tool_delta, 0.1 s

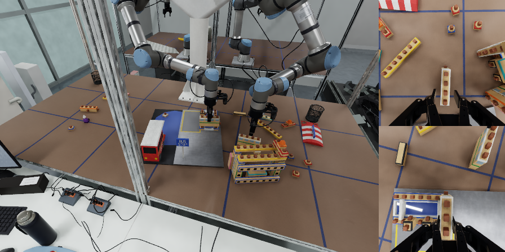R 127 747 1009, 1 100 0, -7 0 -100, 32. L 361 732 864, 1 100 0, -34 0 -94, 54. Camera 842, 0 62 78, 100 0 0

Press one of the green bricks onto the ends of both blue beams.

R500501501501500500468 L500500500500500500500
